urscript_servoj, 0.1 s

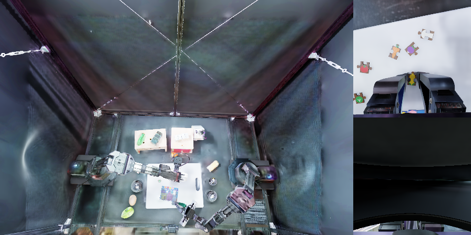R joints 47 40 16 -86 69 143, -189 -23 20, 53 78 -34, -83 56 -1, 0. L joints -6 33 -5 10 62 -93, -28 -8 20, 15 -2 -99, -15 -99 -1, 11. Camera -205 19 1252, 44 -2 -90, 2 -100 4
servoj([0.8233, 0.6959, 0.2740, -1.4927, 1.2069, 2.4953]) # right
rq_move(255) # right
servoj([-0.1080, 0.5780, -0.0912, 0.1689, 1.0855, -1.6287]) # left
rq_move(209) # left

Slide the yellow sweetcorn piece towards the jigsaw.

servoj([0.8235, 0.6991, 0.2762, -1.4832, 1.2013, 2.4946]) # right
servoj([-0.1140, 0.5742, -0.0957, 0.1664, 1.0921, -1.6323]) # left
rq_move(230) # left
